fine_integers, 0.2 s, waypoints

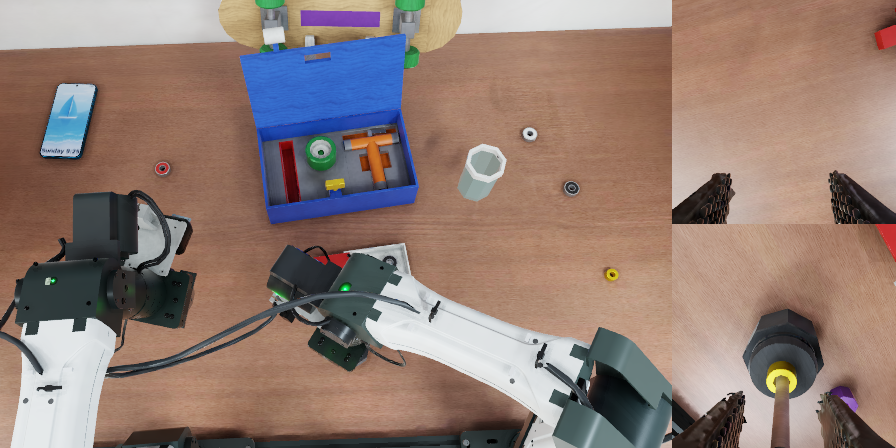R 167 11 102, 3 4 -100, 84 -54 0, 35. L 218 243 171, 24 -7 -97, -24 -97 1, 49. Camera 23 20 891, 37 0 -93, -3 -100 -1
16698,1067,10199,-27350,-14927,-748,3513,21778,24321,17119,30569,-3766,3904,4856

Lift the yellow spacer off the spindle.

16112,269,7962,-27547,-15034,41,3548,21776,24326,17111,30570,-3763,3898,4750
